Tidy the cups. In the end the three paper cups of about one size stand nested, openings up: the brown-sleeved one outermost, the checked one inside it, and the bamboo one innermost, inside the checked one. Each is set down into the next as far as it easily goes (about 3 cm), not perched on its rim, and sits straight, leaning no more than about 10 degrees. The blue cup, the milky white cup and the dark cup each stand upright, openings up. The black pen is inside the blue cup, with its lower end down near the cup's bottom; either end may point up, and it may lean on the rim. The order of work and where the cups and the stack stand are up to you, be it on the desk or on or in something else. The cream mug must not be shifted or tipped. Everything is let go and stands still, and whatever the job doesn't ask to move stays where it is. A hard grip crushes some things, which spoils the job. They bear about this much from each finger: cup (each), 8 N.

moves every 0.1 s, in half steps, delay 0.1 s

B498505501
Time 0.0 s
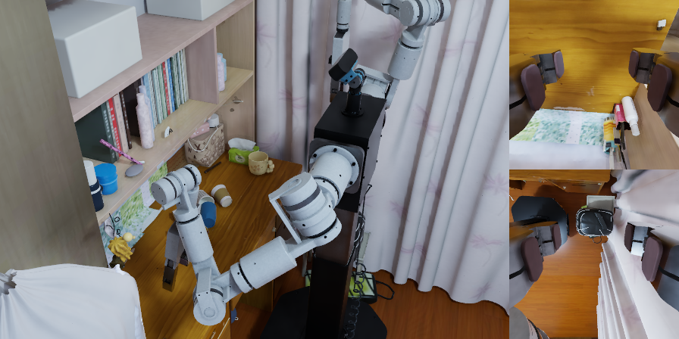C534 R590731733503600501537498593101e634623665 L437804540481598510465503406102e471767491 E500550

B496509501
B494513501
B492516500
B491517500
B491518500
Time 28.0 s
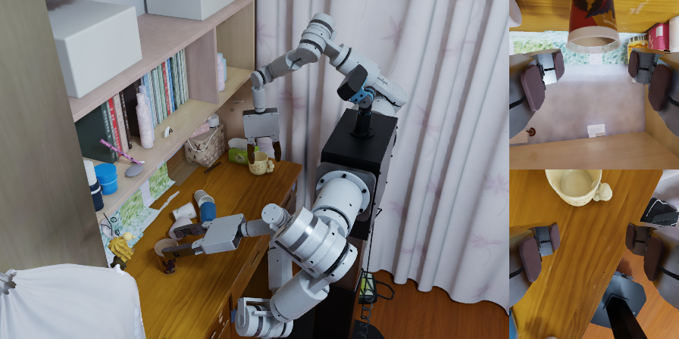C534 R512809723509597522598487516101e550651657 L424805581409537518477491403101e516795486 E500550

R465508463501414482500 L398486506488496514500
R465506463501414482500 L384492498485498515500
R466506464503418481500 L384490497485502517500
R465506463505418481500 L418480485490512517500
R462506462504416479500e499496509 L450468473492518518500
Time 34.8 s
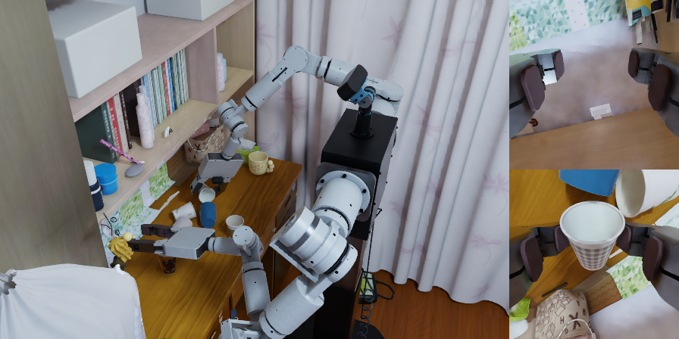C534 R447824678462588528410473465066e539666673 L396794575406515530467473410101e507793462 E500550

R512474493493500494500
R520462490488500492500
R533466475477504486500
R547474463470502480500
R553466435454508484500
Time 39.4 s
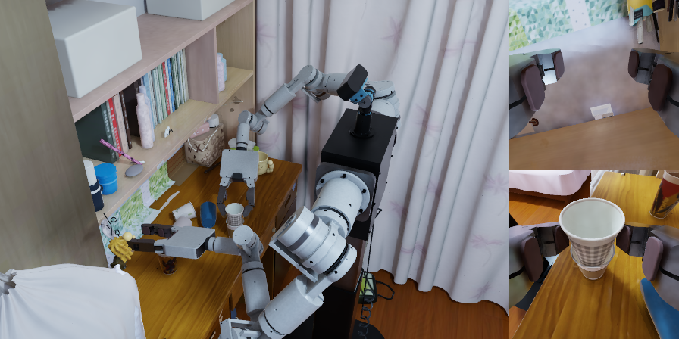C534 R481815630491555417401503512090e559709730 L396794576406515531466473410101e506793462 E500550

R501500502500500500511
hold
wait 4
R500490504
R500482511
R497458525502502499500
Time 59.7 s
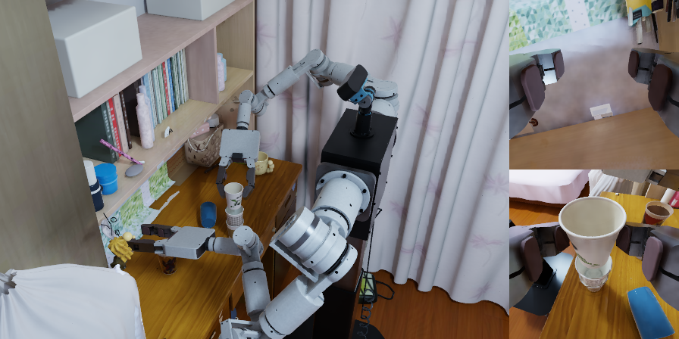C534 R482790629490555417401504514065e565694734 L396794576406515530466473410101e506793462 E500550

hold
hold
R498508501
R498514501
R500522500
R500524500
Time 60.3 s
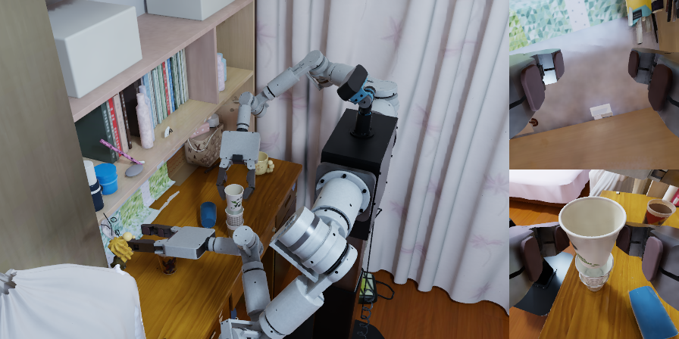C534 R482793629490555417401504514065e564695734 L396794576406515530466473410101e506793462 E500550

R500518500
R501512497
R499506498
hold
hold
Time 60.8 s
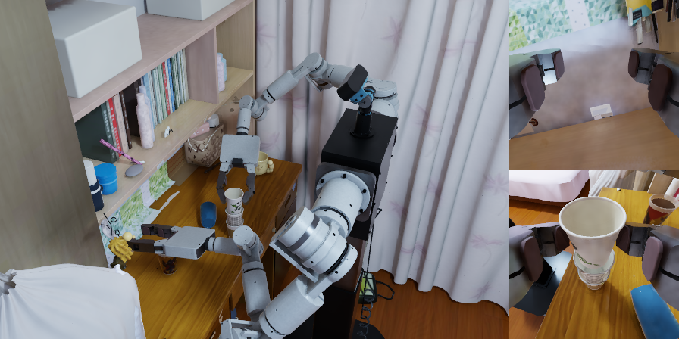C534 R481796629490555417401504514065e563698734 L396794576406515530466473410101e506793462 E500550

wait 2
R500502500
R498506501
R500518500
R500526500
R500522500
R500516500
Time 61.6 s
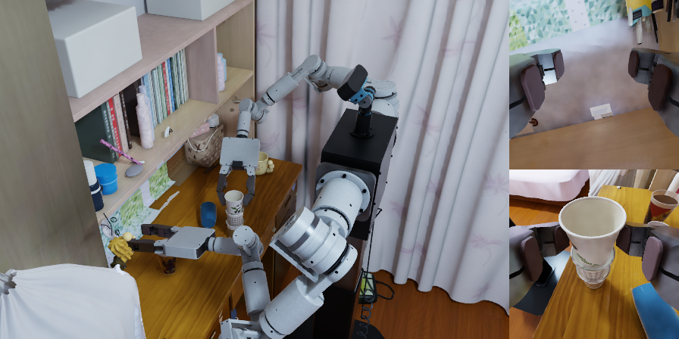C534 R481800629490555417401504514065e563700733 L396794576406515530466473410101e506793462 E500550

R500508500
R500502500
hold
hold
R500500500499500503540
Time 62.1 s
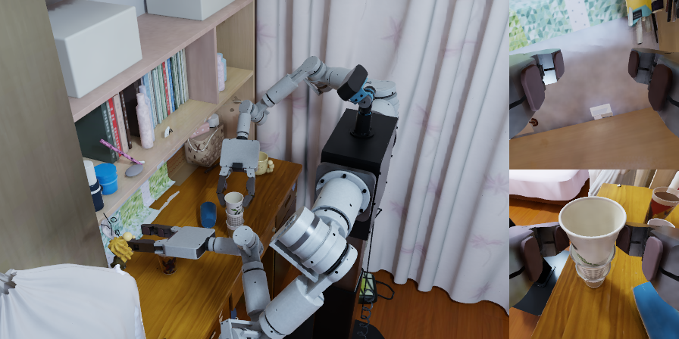C534 R481801629490555417401504514065e562701733 L396794576406515530466473410101e506793462 E500550

R500500500499500503540
R501500502500500500513
hold
hold
hold
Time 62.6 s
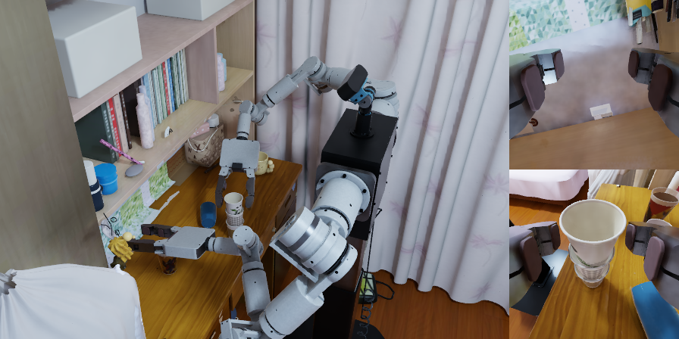C534 R481802629490555417401503514101e563700734 L396794576406515530466473410101e507793462 E500550

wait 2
R500490506
R501482513
R500456526502504495500
R499432539504510490500
R489428541512524476500
R486432538519536462500e518380480
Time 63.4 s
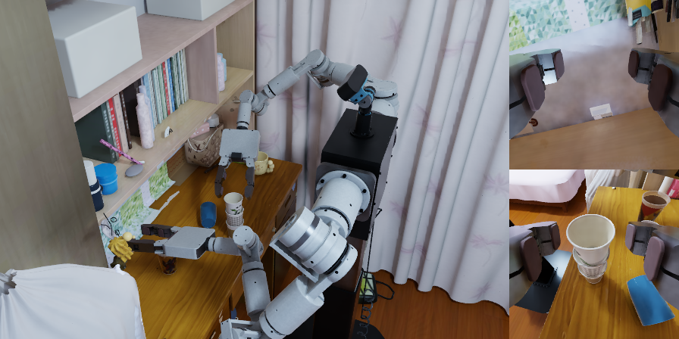C534 R480789637488559420404514525101e566688732 L396794575406515530466473410101e507793462 E500550

R478454524522548454500e509374459
R472474512524560449500
R471486503520564450500
R472502501517566452500
R474512506512568456500
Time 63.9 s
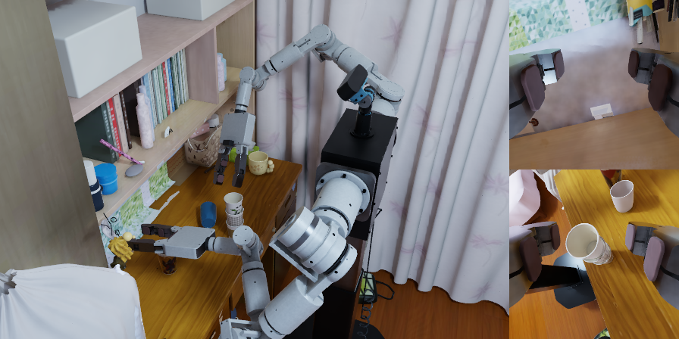C534 R473784641482579442450544575101e566661719 L396794576406515531466473410101e506793462 E500550

R475516513511570459500
R476520516507574460500e478446412
R475526523506576463500
R479534528506576467500
R477538533505578470500
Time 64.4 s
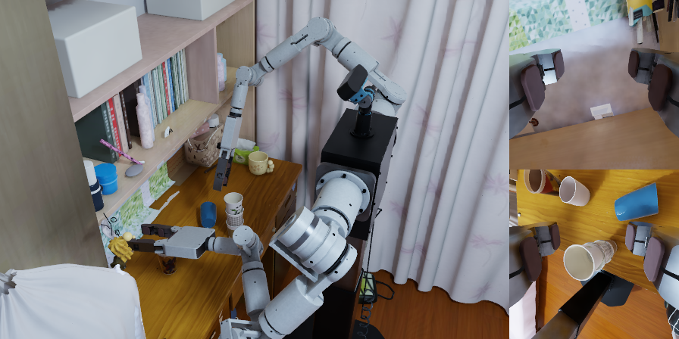C534 R466789646478590461531544584101e560649697 L396794576406515531466473410101e506793462 E500550

R478542542502582473500
R477548544503584475500
R480558545504584479500e467504401
R475566549506586482500
R478572542506572489500
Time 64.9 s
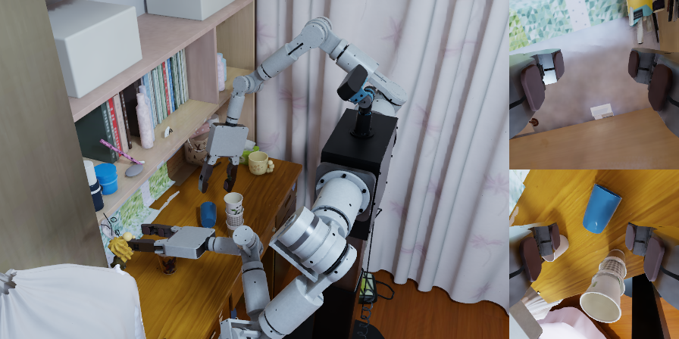C534 R459803658475595482591529529101e552648676 L396794576406515531466473410101e506793462 E500550

R480574526506552493500
R489558509502528495500
R492540501502506499500
R496518500
R502506499
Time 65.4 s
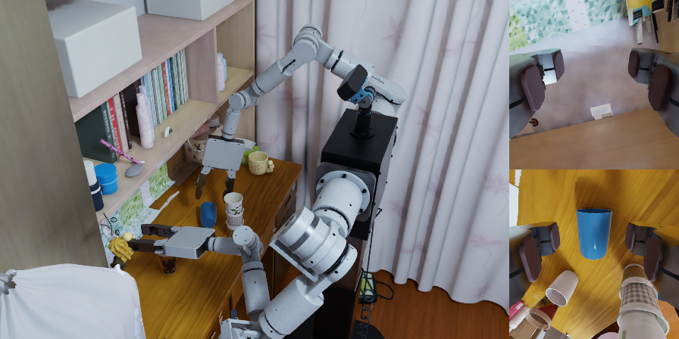C534 R456816661475596491596526508101e545655665 L396794576406515530466473410101e506793462 E500550

hold
hold
R495516498500502500500
R491534495500504500500
R489554494
R484566494
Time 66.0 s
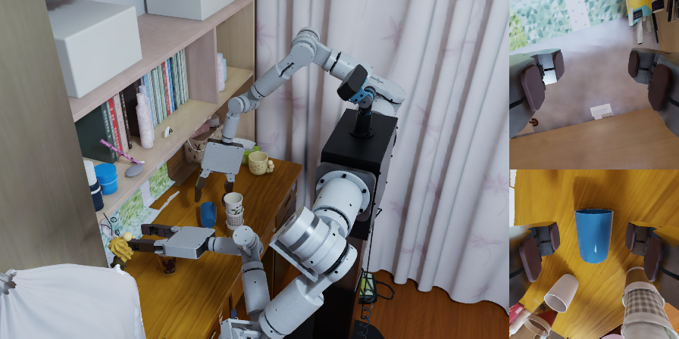C534 R454823660475596491596526506101e542660665 L396794576406515530466473410101e506793462 E500550

R486566493
R489562494
R494540496e485534517
R498522496e492518518
R499510498499502498495
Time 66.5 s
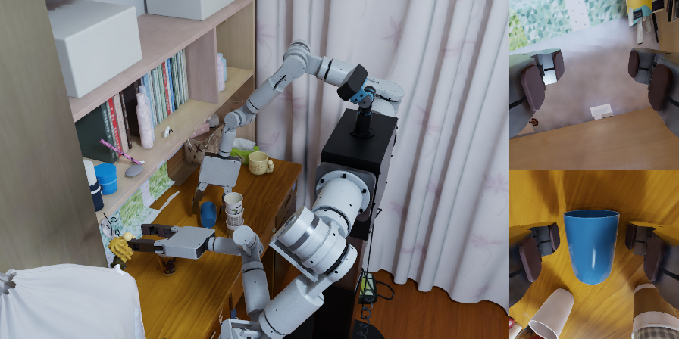C534 R451835659475596492597525506101e537670667 L396794576406515530466473410101e506793462 E500550

R497504499499502498495
R499504498500500500495
R500504500500500500495
R500504500500500500495e499502513
R500504500500500500495e500502515
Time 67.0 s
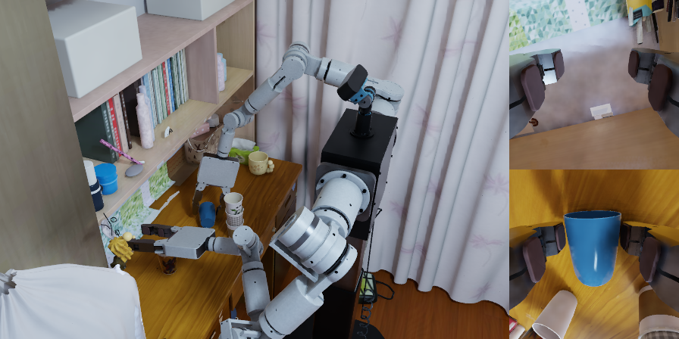C534 R451836659476597492597525505079e537671668 L396794576406515530466473410101e506793462 E500550

hold
R500500500500500500495
R500502500500500500495
R500502500500500500496
hold
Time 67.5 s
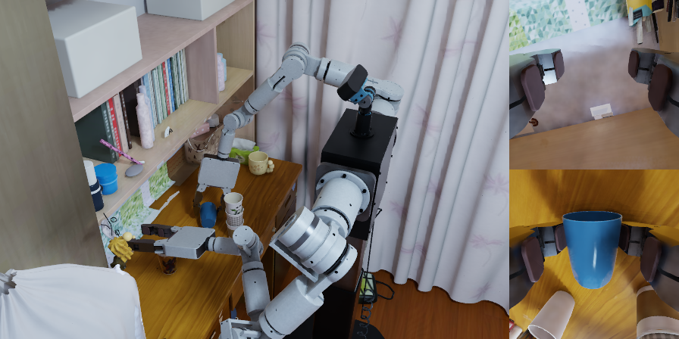C534 R451837659476597492597525505073e537672669 L396794576406515530466473410101e506793462 E500550

R500500500500500500507
hold
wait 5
R500496500
R500490500
R500476500
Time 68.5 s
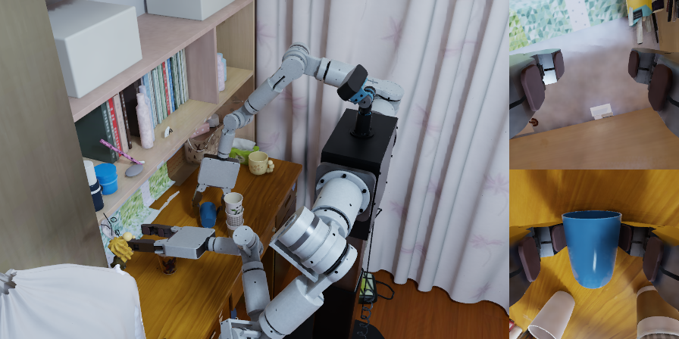C534 R451836659475597492597525505071e537670670 L396794576406515530466473410101e506793462 E500550

R500464500e513474510
R497456503502498504500e516466513
R497454503500496506500
R499464503
R498474501501500502500
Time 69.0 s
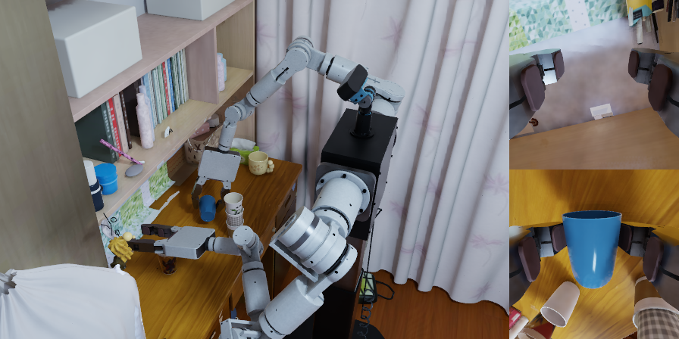C534 R450826660473596492596527506071e540664671 L396794576406515530466473410101e506793462 E500550

R498486501
R498496501
hold
hold
R500492500501498502500
R501484502502498504500
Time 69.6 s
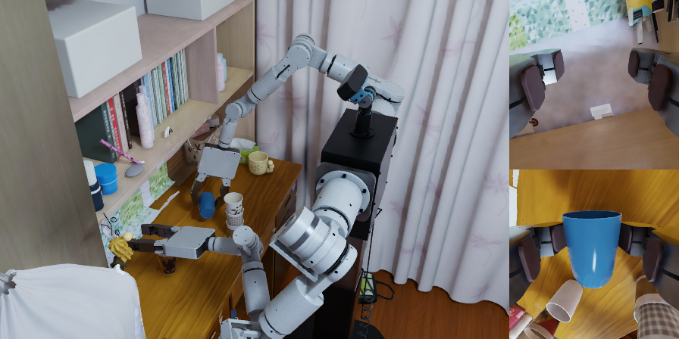C534 R450824660472596492596528507071e542661673 L396794576406515530466473410101e506793462 E500550

R497468503502492510500
R494454507505486517500
R495460509509480527500
R492468508510472535500
R493484505512470538500
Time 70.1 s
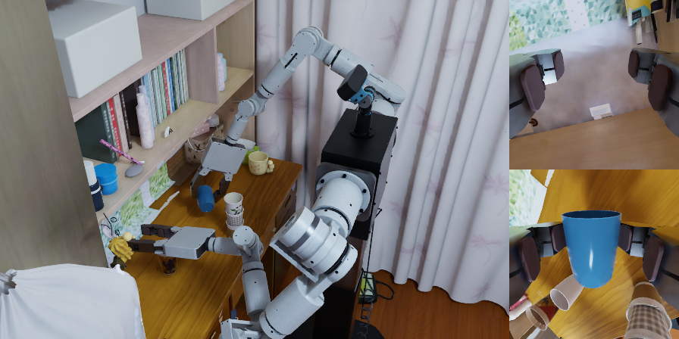C534 R448815662454588493585546527071e548658686 L396794575406515530467473410101e507793462 E500550

R494498507514470540500
R496514506520468542500
R495524509525468546500
R495528513533470547500
R496532512537468547500
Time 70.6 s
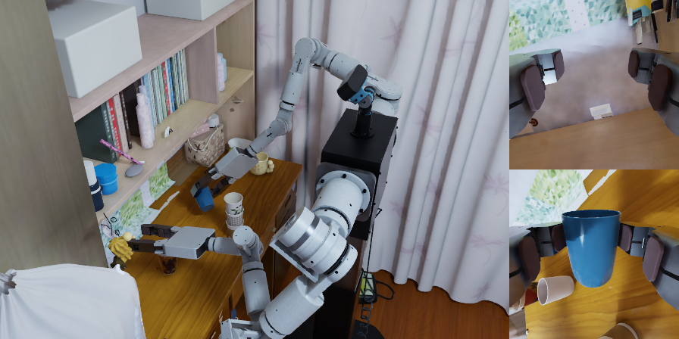C534 R444816665423563492546564562071e551680713 L396794576406515530466473410101e507793462 E500550

R497530508545468546500
R494524511552470548500
R495510504562474550500
R493496509568478554500
R496502500557486548500
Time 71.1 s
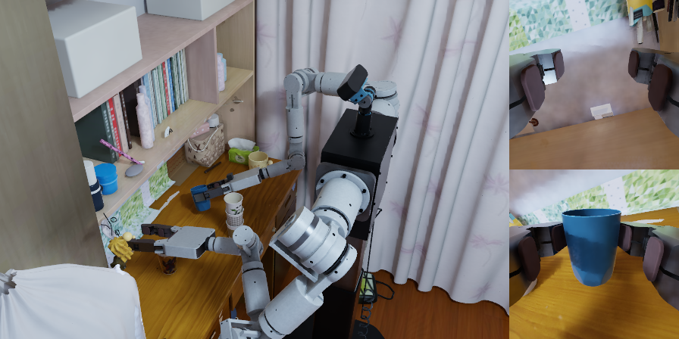C534 R440817668403523492499528596071e543713707 L396794576406515531466473410101e506793462 E500550

R499512498548492543500
R502532495527496523500
R504554494508498508500
R501542497
R501528497
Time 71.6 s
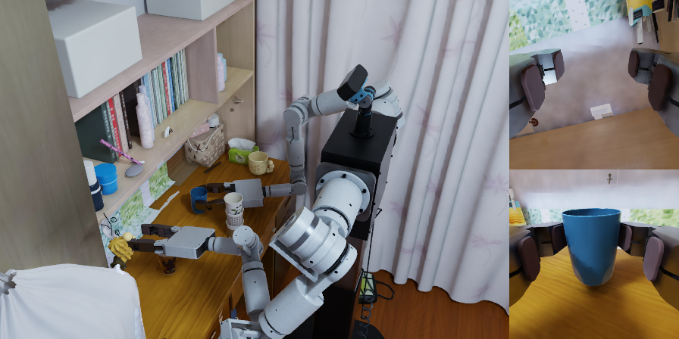C534 R440825668400505492492505600071e543739698 L396794576406515531466473410101e506793462 E500550

R503516497
R502510499
R502506499
hold
hold
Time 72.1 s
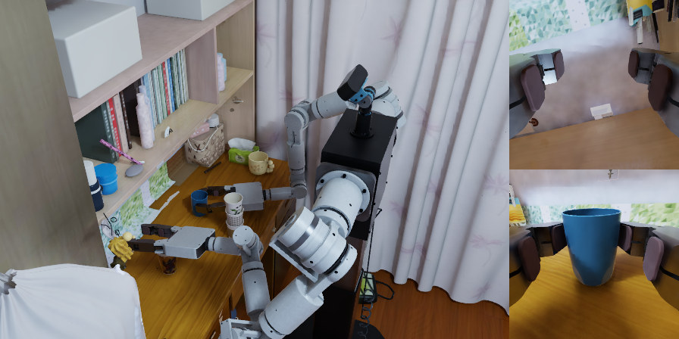C534 R440826668400505492492505600071e544742697 L396794576406515531466473410101e506793462 E500550

hold
R500500500500500500536
R500500500500500500536
R501500502502500499510
R503498501
hold
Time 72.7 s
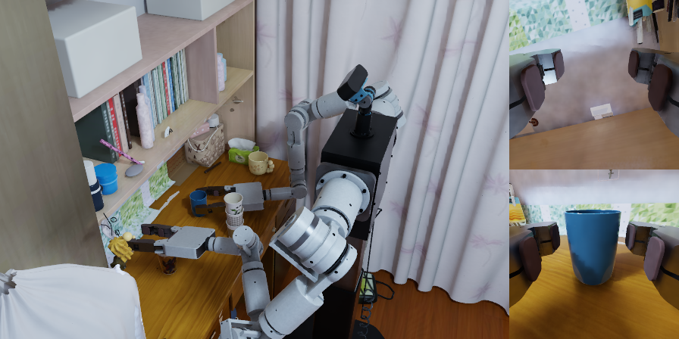C534 R440827668400505492492504600101e544742697 L396794576406515531466473410101e506793462 E500550

hold
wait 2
R507492501
R514482503
R535462507497502499500
R553446513497502497500
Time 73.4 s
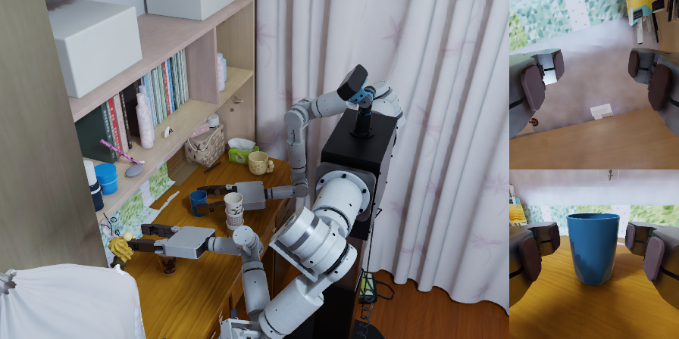C534 R444823669400505492493505600101e544738700 L396794576406515530466473410101e506793462 E500550

R558454525491502493500
R559466538487504490500
R545506555480508484500
R531544565474512478500
R508560588475520476500
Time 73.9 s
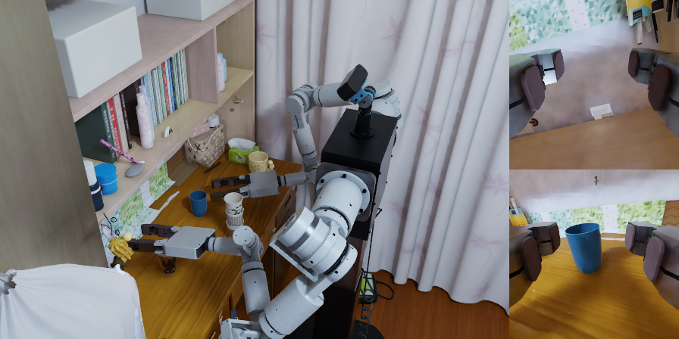C534 R458820679401516496500521598101e545727709 L396794576406515530466473410101e506793462 E500550

R488568600474526474500
R465546612484536478500
R448522619496544480500
R433500615506550482500
R424484612513552484500
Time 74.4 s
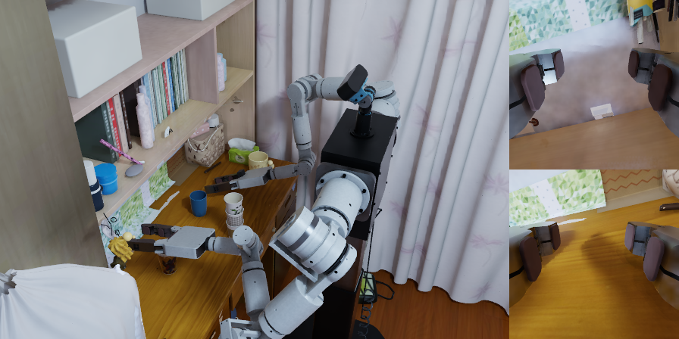C534 R450833712413538530541526587101e545717711 L396794576406515531466473410101e506793462 E500550

R418474604515550485500e461472443
R414466601518548486500e457488423
R424476586515542489500
R432484570512536493500
R454504550507526495500
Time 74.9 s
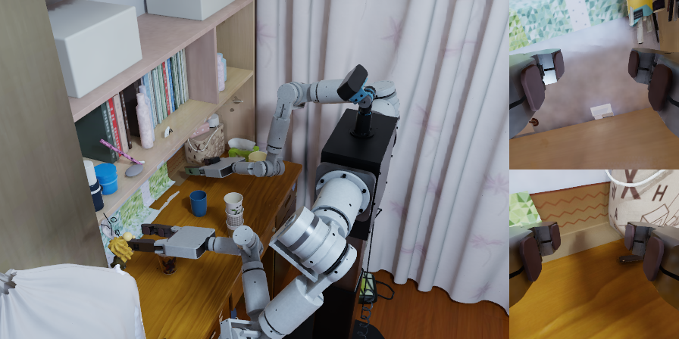C534 R431826738436539566574507567101e536714696 L396794576406515531466473410101e506793462 E500550

R467514529503516497500
R485518515501508497500
R494512500
R500508500
R500502500
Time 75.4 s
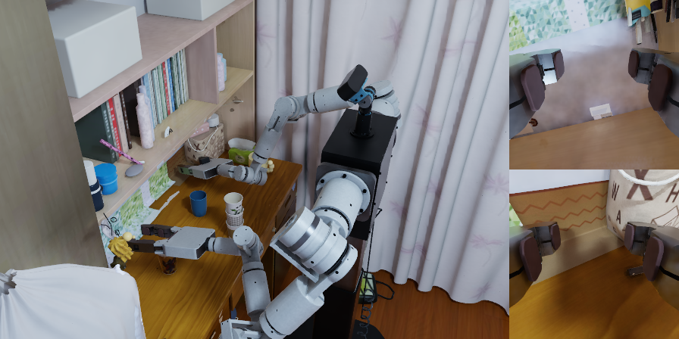C534 R424829743444539573581504559101e533724687 L396794575406515530467473410101e507793462 E500550

hold
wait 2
R499508498
R501514497
R504528498
R504538498
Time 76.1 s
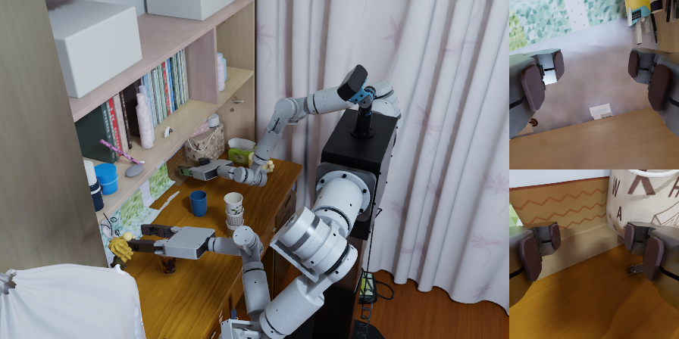C534 R424832743444539573581504559101e534726686 L396794575406515530467473410101e507793462 E500550

R506532498
R506524493
R513514490
R519506483
R522502480500494500500
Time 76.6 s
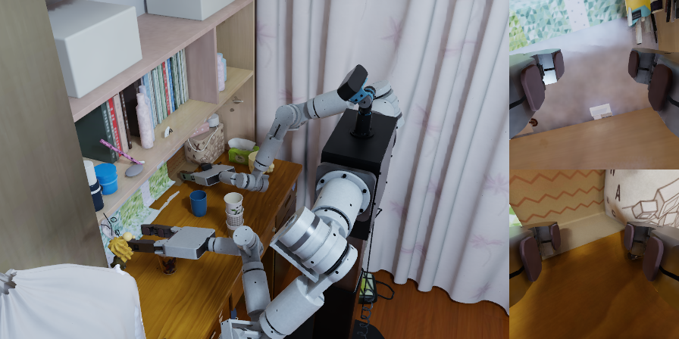C534 R427837742445539574581504559101e534730686 L396794575406515530467473410101e507793462 E500550

R524502479500488500500
R531500481500486500500
R532496478500484500500
R539500475501480497500
R542500476500478500500
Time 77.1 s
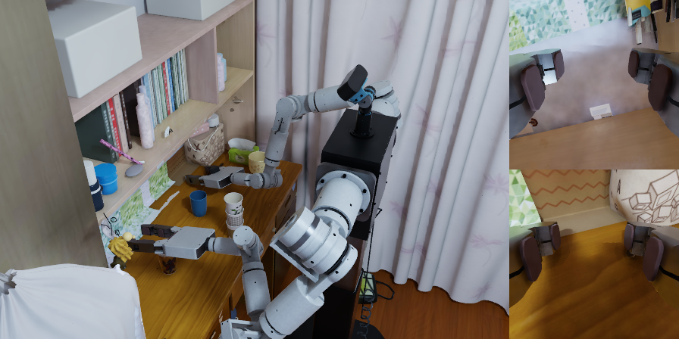C534 R435837734434539564571504570101e535724692 L396794575406515530467473410101e507793462 E500550

R545500479500478500500e507470527
R548500480502478499500e507474523
R547498483500478500500
R553504487499478498500
R553502491500478500500
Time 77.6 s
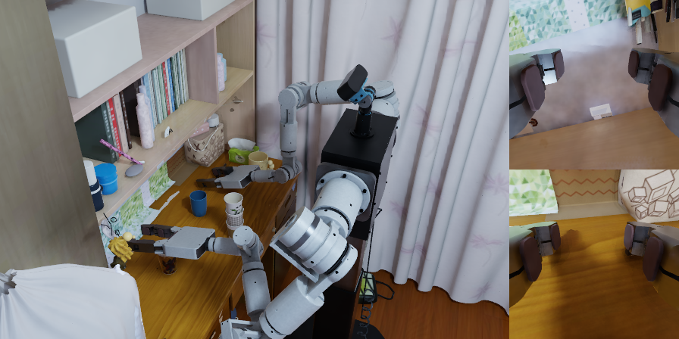C534 R447837728422538549554504584101e539718701 L396794575406515530467473410101e507793462 E500550

R553500493502478499500
R555502497500480500500
R550502501500480500500
R541502500502484499500
R532502504500488500500
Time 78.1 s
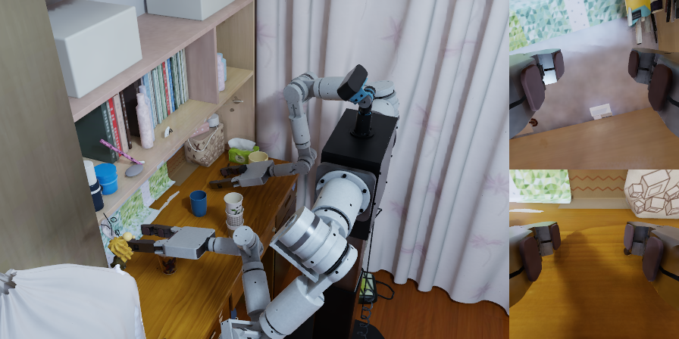C534 R459837726414538533537503593101e543717709 L396794575406515530467473410101e507793462 E500550

R520502500499492498500
R512500504e500496500
R503496501
R497494499
R495480498
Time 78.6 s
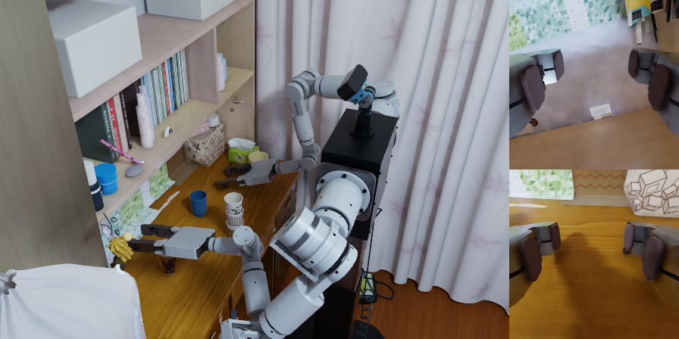C534 R462837726413539530534503594101e544716711 L396794575406515530467473410101e507793462 E500550

R493466499
R492480508504508505500
R491498515508518508500
R487522521511534511500
R483534527514548514500
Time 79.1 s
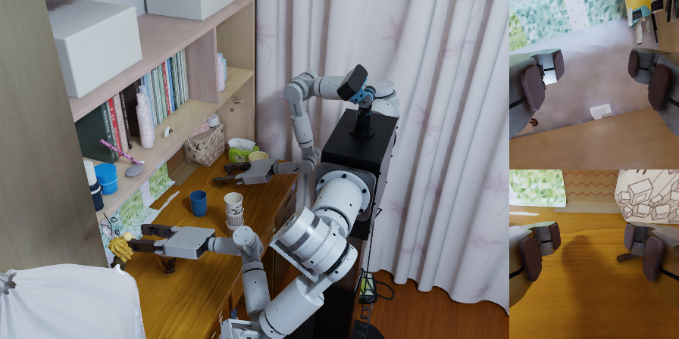C534 R460834731417532546548499588101e543722704 L396794576406515530466473410101e507793462 E500550

R496532512512552514500
R508522510511552515500
R536498504509556516500
R562474502507562517500
R557478496504548514500
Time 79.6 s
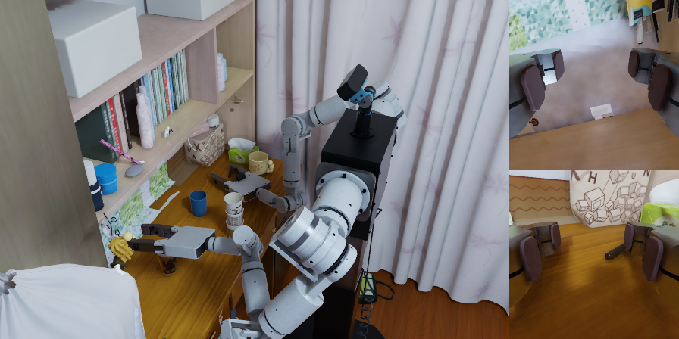C534 R466834737450513585586501551101e541746683 L396794576406515531466473410101e506793462 E500550

R543484493502534510500
R523492497502518504500
R509502496
R503502497
hold
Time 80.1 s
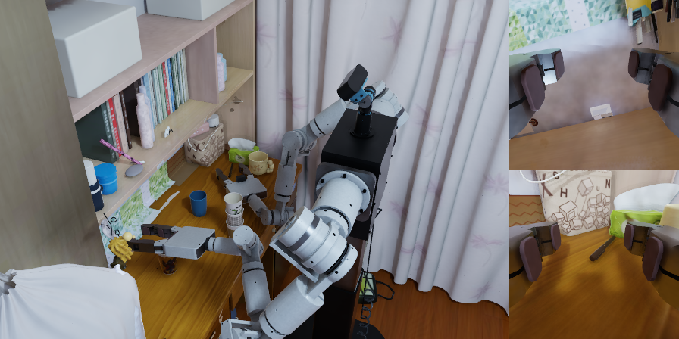C534 R471831735462510592593504538101e541753672 L396794575406515530467473410101e507793462 E500550

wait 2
R498504512500502500472
R498508522500502500472
R497514529502502499500
R498520536502504499506
R498522522
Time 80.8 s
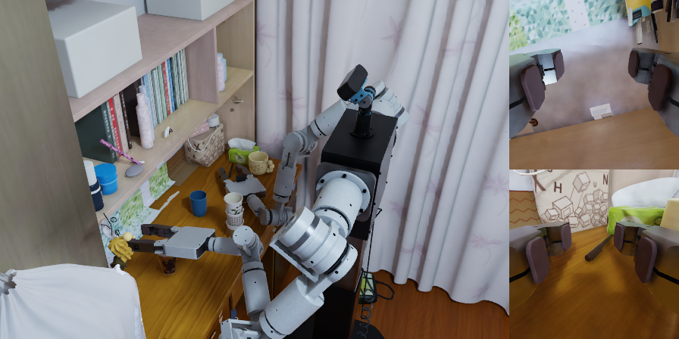C534 R471835741465510593593504535069e543756671 L396794575406515530467473410101e507793462 E500550

R499524509
R501522502
R501518502
R499510503
R500506500
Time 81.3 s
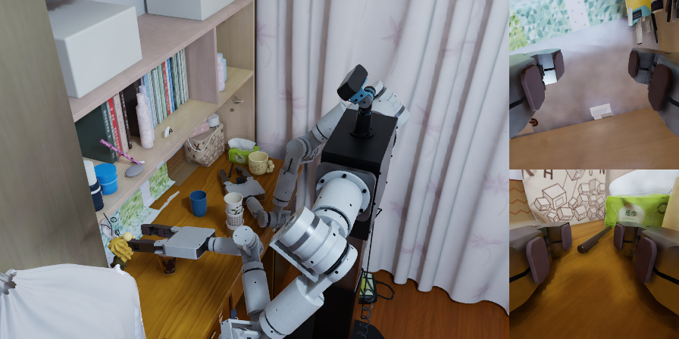C534 R471839743465510593594504534070e546761669 L396794575406515530467473410101e507793462 E500550

R500504500500500500460
R500502500500500500460
R499500498500498500486
R500500500500500500491
hold
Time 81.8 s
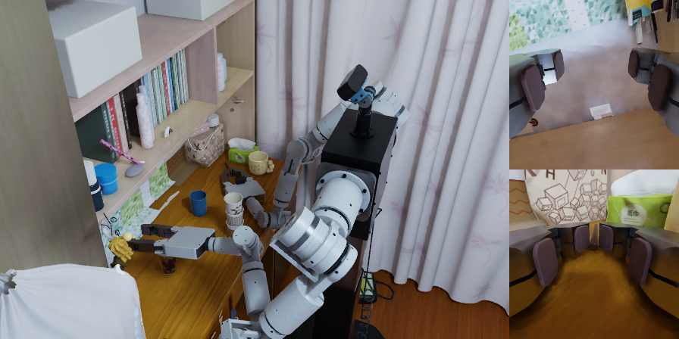C534 R470840743464510593593504535012e546761669 L396794575406515530466473410101e507793462 E500550

hold
hold
hold
R500500500500500500505
hold
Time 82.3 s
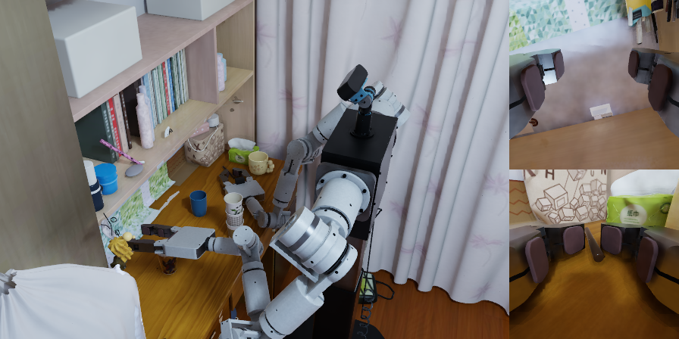C534 R470839743465509593594504535018e546761669 L396794575406515530466473410101e507793462 E500550

hold
hold
hold
hold
hold
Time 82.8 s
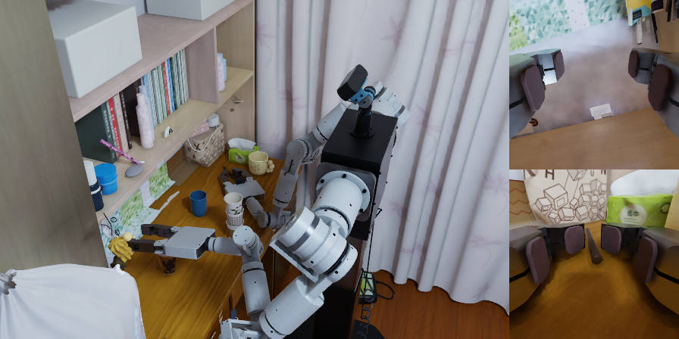C534 R471839743465509593594504535016e546761669 L396794575406515530466473410101e507793462 E500550

hold
R501492493
R505486485
R507478475
R508468468499498498500e482472520
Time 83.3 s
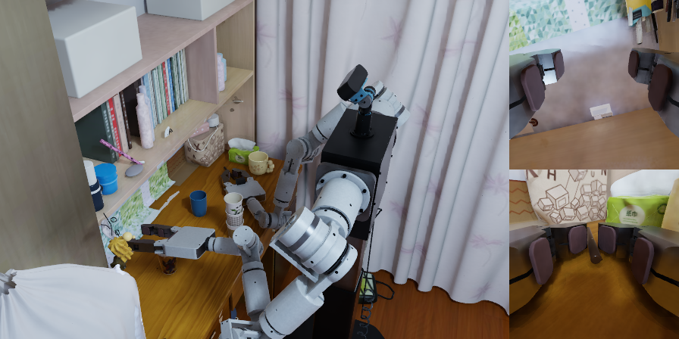C534 R472838741465510593594503535016e545760669 L396794575406515530466473410101e507793462 E500550

R508462462497498497500e478460524
R510460457494500496500
R503466466
R501476476497500497500
R501488487
